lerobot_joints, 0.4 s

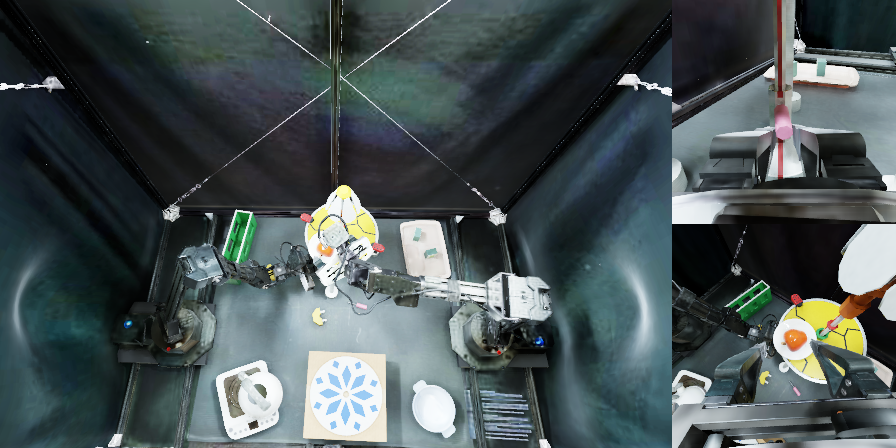R joints -7 4 -5 -39 57 56, 167 15 312, 59 49 -64, 63 -77 0, 66. L joints 31 29 41 8 -63 -2, 233 16 61, 37 -91 -16, -93 -38 0, 12. Camera -204 -2 1250, 43 0 -90, 1 -100 1
{"right_j1.pos": -7.5, "right_j2.pos": 3.6, "right_j3.pos": -5.2, "right_j4.pos": -38.8, "right_j5.pos": 56.7, "right_j6.pos": 55.8, "right_grip.pos": 99, "left_j1.pos": 30.7, "left_j2.pos": 29.2, "left_j3.pos": 41.3, "left_j4.pos": 8.4, "left_j5.pos": -63.4, "left_j6.pos": -2.4, "left_grip.pos": 18}

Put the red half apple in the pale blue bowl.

{"right_j1.pos": -6.9, "right_j2.pos": 7.3, "right_j3.pos": 0.7, "right_j4.pos": -51.1, "right_j5.pos": 54.3, "right_j6.pos": 70.8, "right_grip.pos": 100, "left_j1.pos": 30.7, "left_j2.pos": 29.2, "left_j3.pos": 41.3, "left_j4.pos": 8.4, "left_j5.pos": -63.4, "left_j6.pos": -2.4, "left_grip.pos": 0}
